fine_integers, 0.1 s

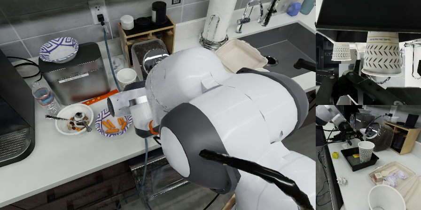R 513 -362 97, -15 -93 -34, 99 -15 -1, 88. Camera 165 112 759, 43 -41 -80, -68 -73 0
51344,-36205,9658,15897,13702,-11233,8755

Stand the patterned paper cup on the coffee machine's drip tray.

50997,-39778,8154,16022,13840,-11041,8754
